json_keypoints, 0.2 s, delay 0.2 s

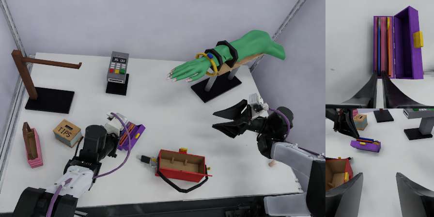R 300 -167 205, 31 95 3, 95 -31 -1, 50. L 300 177 64, 75 -49 -45, -54 -84 2, 8. Camera -118 200 859, 56 -21 -80, -11 -98 18
{"right": {"points": [262.8, -280.7, 201.6, 266.4, -155.8, 205.6, 332.9, -177.3, 204.6]}, "left": {"points": [210.2, 235.1, 117.7, 292.5, 164.8, 64.1, 307.6, 188.3, 63.7]}}

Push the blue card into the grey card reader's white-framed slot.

{"right": {"points": [262.8, -280.7, 201.5, 266.4, -155.8, 205.5, 332.9, -177.3, 204.4]}, "left": {"points": [216.7, 232.7, 126.7, 299.7, 161.4, 75.4, 315.1, 184.9, 75.2]}}
